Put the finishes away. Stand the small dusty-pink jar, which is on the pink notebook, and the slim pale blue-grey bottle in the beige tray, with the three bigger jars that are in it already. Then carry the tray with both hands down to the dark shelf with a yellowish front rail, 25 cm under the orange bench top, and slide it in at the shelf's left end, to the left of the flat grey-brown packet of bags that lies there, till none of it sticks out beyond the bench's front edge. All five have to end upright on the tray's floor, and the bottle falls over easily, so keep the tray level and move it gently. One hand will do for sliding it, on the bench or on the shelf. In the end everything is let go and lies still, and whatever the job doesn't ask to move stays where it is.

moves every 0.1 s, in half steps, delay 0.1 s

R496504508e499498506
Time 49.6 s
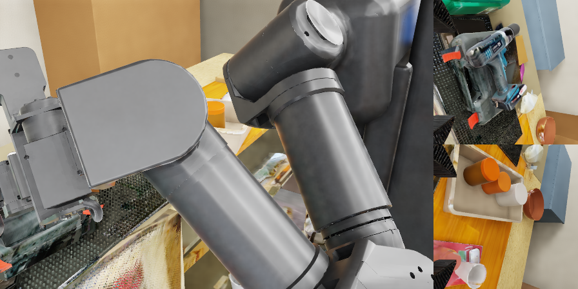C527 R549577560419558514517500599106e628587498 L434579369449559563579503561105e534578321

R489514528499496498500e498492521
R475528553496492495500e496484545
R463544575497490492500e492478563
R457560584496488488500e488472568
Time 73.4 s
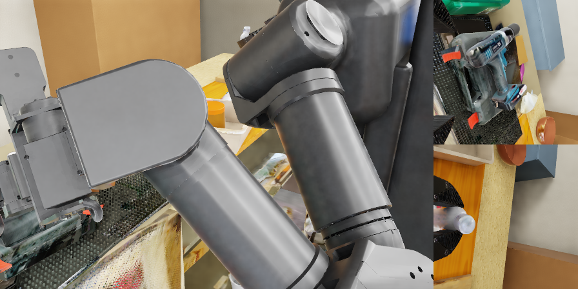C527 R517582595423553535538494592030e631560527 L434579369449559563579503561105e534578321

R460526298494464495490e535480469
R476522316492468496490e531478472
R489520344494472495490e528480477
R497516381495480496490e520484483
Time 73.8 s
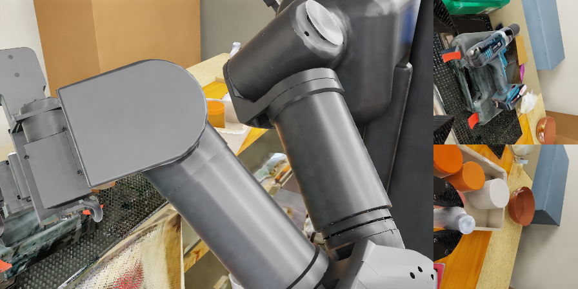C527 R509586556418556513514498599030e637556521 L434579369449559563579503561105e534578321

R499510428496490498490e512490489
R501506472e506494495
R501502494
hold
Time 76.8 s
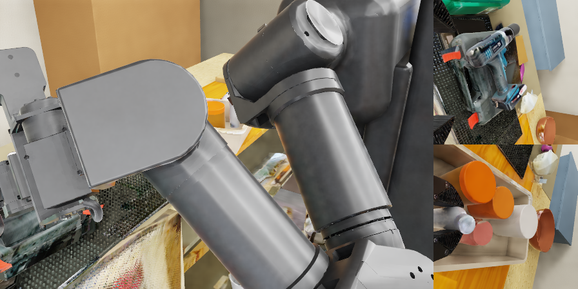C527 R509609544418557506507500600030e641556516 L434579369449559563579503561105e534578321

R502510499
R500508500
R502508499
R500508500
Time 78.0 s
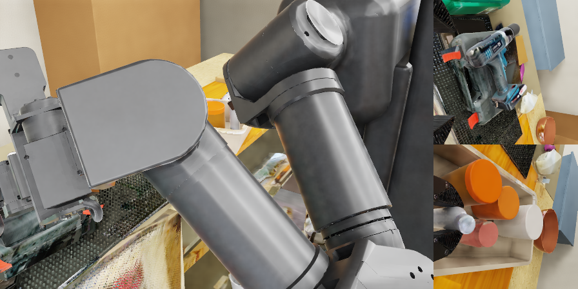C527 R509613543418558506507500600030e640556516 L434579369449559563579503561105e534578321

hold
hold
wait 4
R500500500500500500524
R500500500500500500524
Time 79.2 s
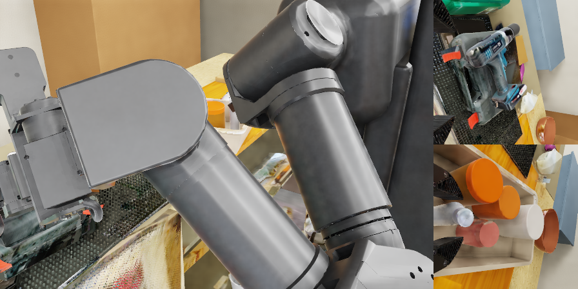C527 R509613544418557506508500600053e641557516 L434579369449559563579503561105e534578321

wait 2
R504490499
R510478500
R513474498
R513474498
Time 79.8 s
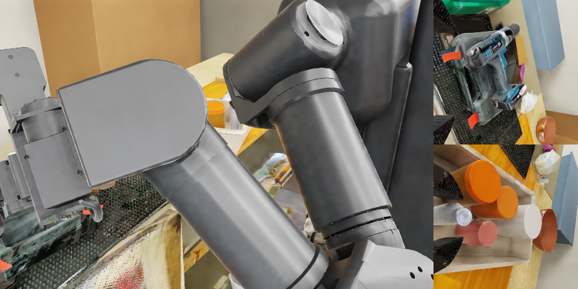C527 R510610544418557506508500600053e641556515 L434579369449559563579503561105e534578321

R513474498
R513472498
R514472499
R514474499
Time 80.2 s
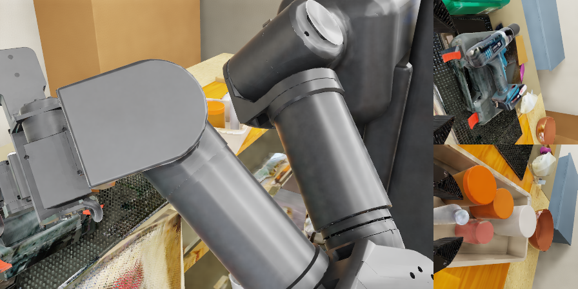C527 R513605543418557506508500600053e643555512 L434579369449559563579503561105e534578321

R513474498
R513474498
R513474498
R514474499
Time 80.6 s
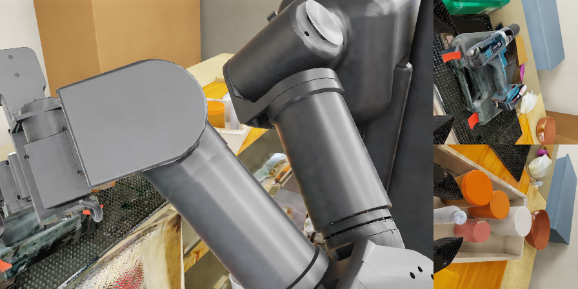C527 R515600543418557506508500600053e645554510 L434579369449559563579503561105e534578321

R513474498
R514474499
R513474498
R514474499
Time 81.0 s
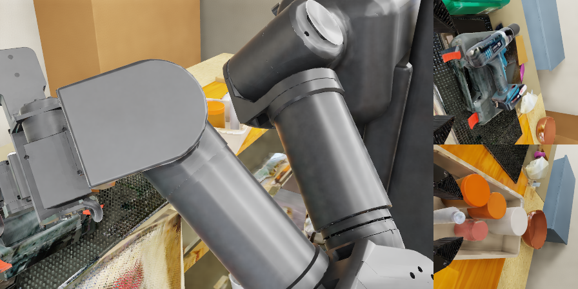C527 R518594543418557506508500600053e646554507 L434579369449559563579503561105e534578321

R509484498
R504494499
hold
hold
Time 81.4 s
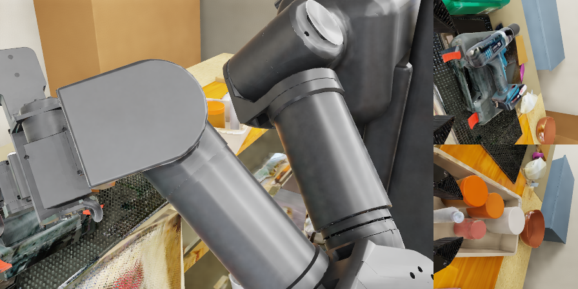C527 R519591543418557506508500600053e647553506 L434579369449559563579503561105e534578321

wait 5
R497500502e498502504
R489500506498500504500e493510508
R474498512496502508500e487522512
R462500516491504512500e478534521
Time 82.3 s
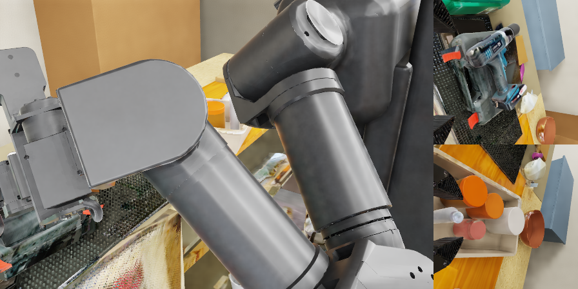C527 R517592544417556506508502600053e645556508 L434579369449559563579503561105e534578321

R450498520491504514500e470540527
R439500522489504516500e462546533
R431502524487504517500e454548539
R423504524487504517500e448546544
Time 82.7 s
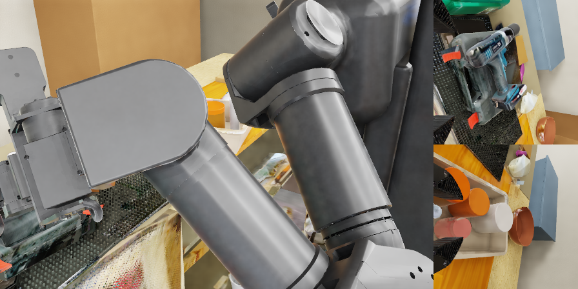C527 R508592547413549504510509599053e640562513 L434579369449559563579503561105e534578321

R417506522488502514500e440542547
R413510520490502510500e434538551
R411510524492502509500e430530554
R411514524492502506500e428520553
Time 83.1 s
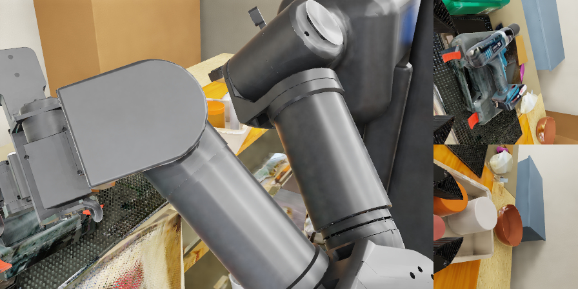C527 R492594552409542503512518598053e628570522 L434579369449559563579503561105e534578321

R413518527e426510555
R420518529499502498500e429502552
R427518536502504496500e432494550
R436518542505506494500e437486546
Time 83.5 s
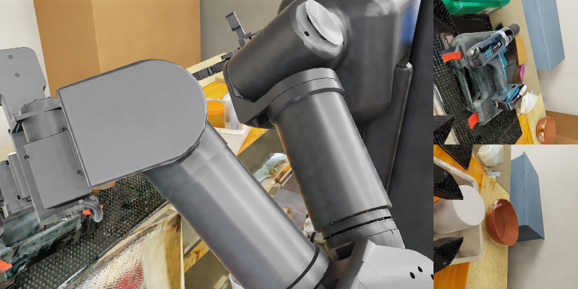C527 R476599558409542504513521597053e615572532 L434579369449559563579503561105e534578321

R447518549507508492500e444480542
R458516554508508491500e450476537
R468512558508508491500e457474532
R476508558510510493500e466474528
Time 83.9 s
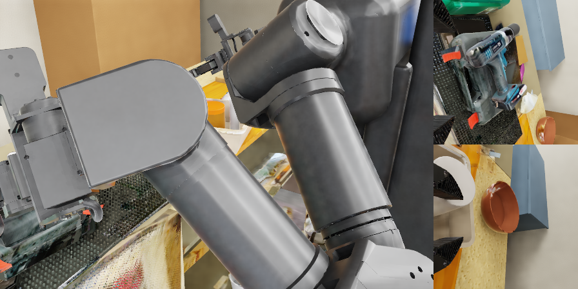C527 R466603568413547511520515597053e604568540 L434579369449559563579503561105e534578321

R484506556510510493500e472476523
R490506547508508494500e480480517
R494502539506506495500e487484512
R498500524505504496500e493490508
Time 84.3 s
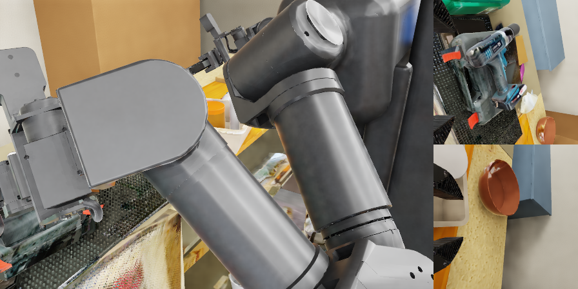C527 R464604577415550518526509596053e599564543 L434579369449559563579503561105e534578321

R500498513e498494504
R501500504
R501500504
R501498504
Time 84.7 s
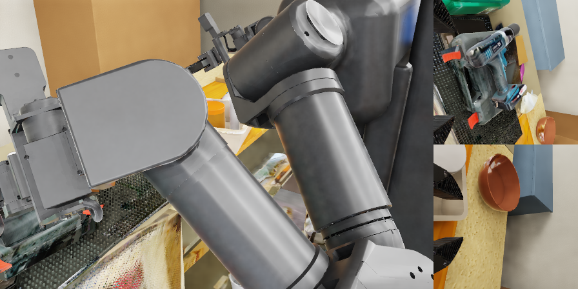C527 R464604579416550520527508596053e598563544 L434579369449559563579503561105e534578321

R501498504
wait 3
L500500503e498502501
L497502510503502500500e495504504
L492506523506504501500e492510506
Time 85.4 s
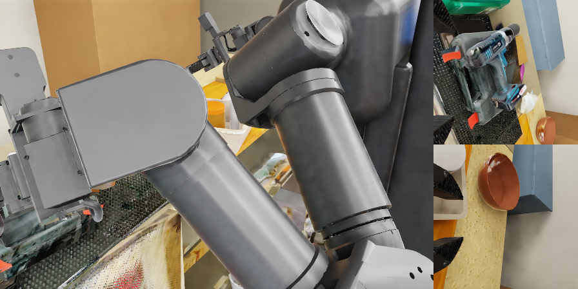C527 R464604579416550520527508596053e598563544 L434579369450559563579503561105e534578322

L489508536508506501500e484516509
L488508548511508502500e480520513
L486510558513508500500e475524516
L485510571516510501500e470528520
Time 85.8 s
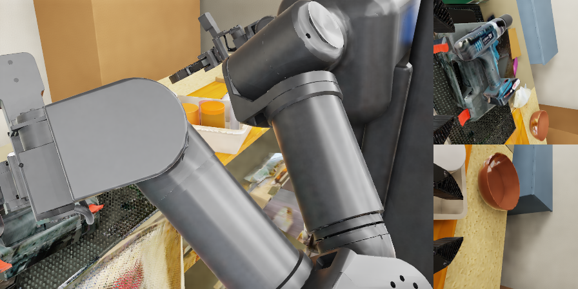C527 R464604579416550520527508596053e598563544 L432581377452554569582500558105e531582324

L483508585518514501500e465530523
L484504596520516500500e460532527
L487500607521516502500e455532530
L491494619522518503500e453532534
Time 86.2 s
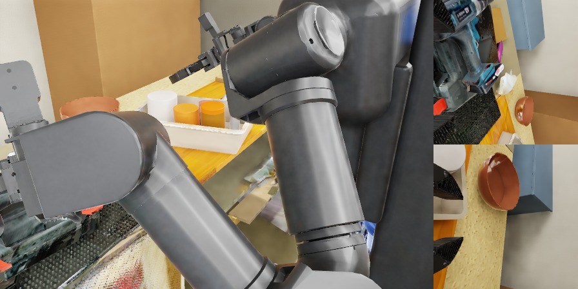C527 R464604579416550520527508596053e598563544 L428582394458545579587494550105e524587329

L498492628521520502500e450532540
L504486636521522502500e444530542
L510476644522524503500e442528546
L518472649522526503500e438524548
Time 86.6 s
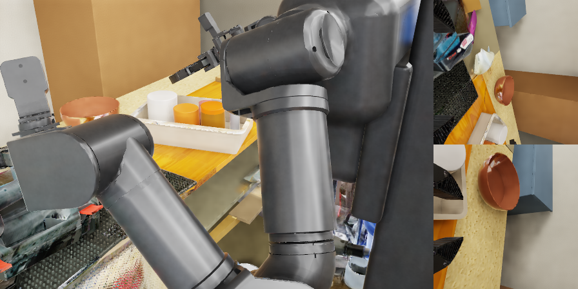C527 R464604579416550520527508596053e598563544 L428580420468531589593490536105e514593336

L530466652521526502500e438520551
L542462655518526501500e436516552
L554458654518528504500e436510555
L566458650515530504500e436506555
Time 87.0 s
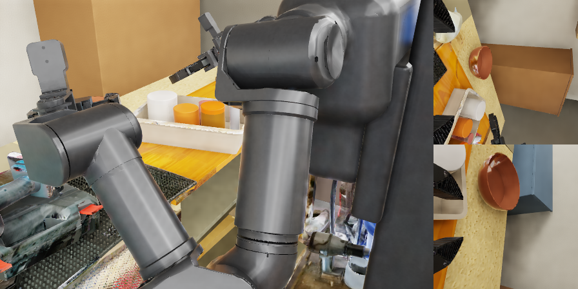C527 R464604579416550520527508596053e598563544 L434573450484517597597488518105e502597346

L578460646512530503500e436502558
L588460639511528504500e437496556
L597466632508528504500e439492555
L607474622505528504500e440486554
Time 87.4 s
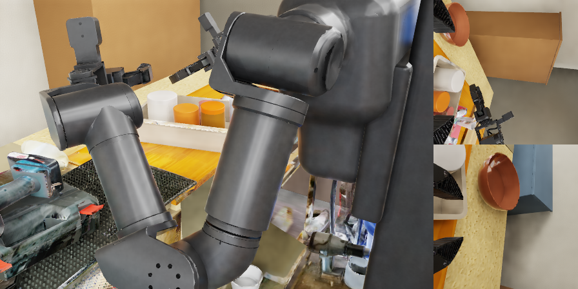C527 R464604579416550520527508596053e598563544 L449565479502508600599489499105e490597358

L612482611502528506500e442482553
L615492599500526507500e445478550
L617502588498524507500e448474548
L617516575493524508500e450472547
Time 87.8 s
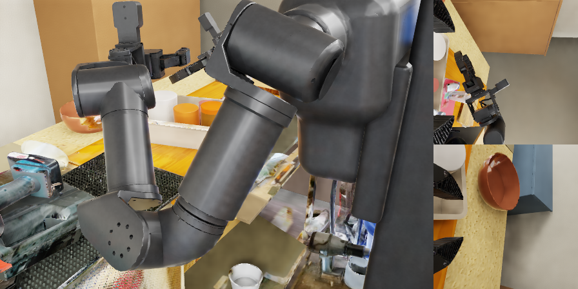C527 R464604579416550520527508596053e598563544 L471561500519507598598493481105e479594368

L611526562492522509500e453470544
L604534553490520510500e456468542
L598546542487518510500e460466537
L588552532487514510500e462466533
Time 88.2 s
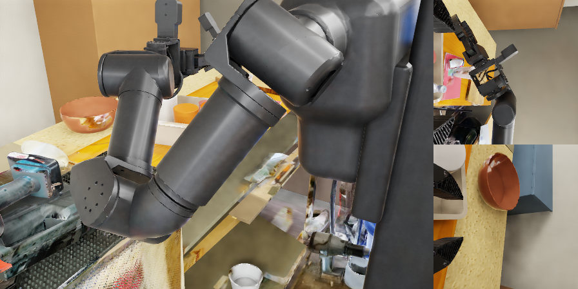C527 R464604579416550520527508596053e598563544 L495568514533516593594497467105e469587377

L579558523487512510500e467466529
L566564516486510511500e470466527
L554566510485508513500e472466523
L545566504487508512500e475468521
